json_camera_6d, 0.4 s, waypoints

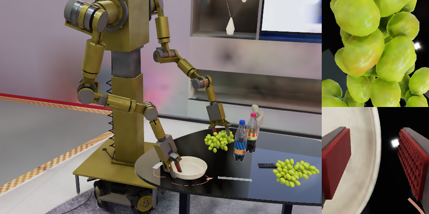R 77 325 1730, 35 85 39, -64 52 -56, 37. L 368 177 2083, 27 96 7, 67 -14 -73, 83. Base. Camera 934, 0 -94 -34
{"right": {"position": [0.077, 0.325, 1.730], "rotation": [0.685, 0.053, -0.726, -0.638, 0.524, -0.564], "gripper": 0.037}, "left": {"position": [0.368, 0.177, 2.083], "rotation": [0.692, -0.242, 0.680, 0.669, -0.138, -0.730], "gripper": 0.083}, "base": [0.000, 0.000, 0.000]}

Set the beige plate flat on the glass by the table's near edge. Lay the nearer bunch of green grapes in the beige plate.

{"right": {"position": [0.077, 0.325, 1.730], "rotation": [0.685, 0.053, -0.727, -0.639, 0.524, -0.563], "gripper": 0.036}, "left": {"position": [0.369, 0.177, 2.084], "rotation": [0.695, -0.245, 0.676, 0.665, -0.138, -0.734], "gripper": 0.083}, "base": [0.000, 0.000, 0.000]}
